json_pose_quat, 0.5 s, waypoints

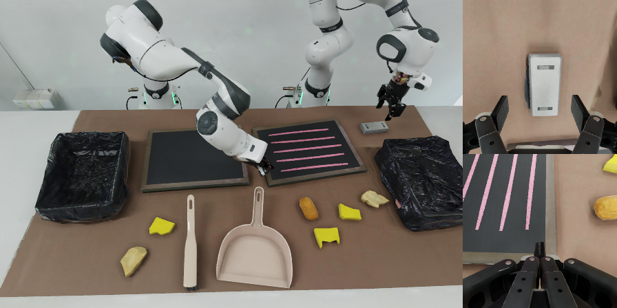R 559 96 95, -11 60 -79, 98 18 0, 0. L 286 607 85, 4 1 -100, 99 10 4, 76. Camera 1092 -55 889, -60 1 -80, 2 100 0
{"right": {"position": [0.559, 0.096, 0.095], "rotation": [0.249, -0.606, -0.726, -0.208], "gripper": 0.000}, "left": {"position": [0.286, 0.607, 0.085], "rotation": [0.013, 0.669, 0.743, 0.016], "gripper": 0.076}}

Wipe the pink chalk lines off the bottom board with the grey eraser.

{"right": {"position": [0.571, 0.102, 0.066], "rotation": [0.249, -0.615, -0.717, -0.213]}, "left": {"position": [0.273, 0.614, 0.062], "rotation": [0.002, 0.669, 0.743, 0.003], "gripper": 0.075}}
